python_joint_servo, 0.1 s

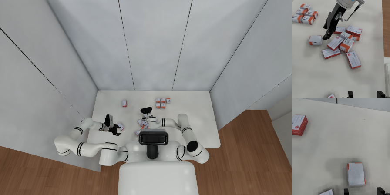R joints 66 118 -144 -71 -154 -68 255, 395 31 65, 48 13 -87, 25 -97 0, 57. L joints -9 -46 127 97 56 51 -95, 240 266 159, 11 -53 -84, -98 -21 0, 49. Camera -159 16 1396, 50 2 -87, -1 -100 -2
right.servo_j([1.144, 2.064, -2.521, -1.244, -2.680, -1.193, 4.449])
right.gripper.move(0.057)
left.servo_j([-0.152, -0.810, 2.222, 1.697, 0.972, 0.888, -1.653])
left.gripper.move(0.049)

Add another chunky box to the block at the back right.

right.servo_j([1.204, 2.131, -2.493, -1.007, -2.654, -1.066, 4.381])
right.gripper.move(0.059)
left.gripper.move(0.050)
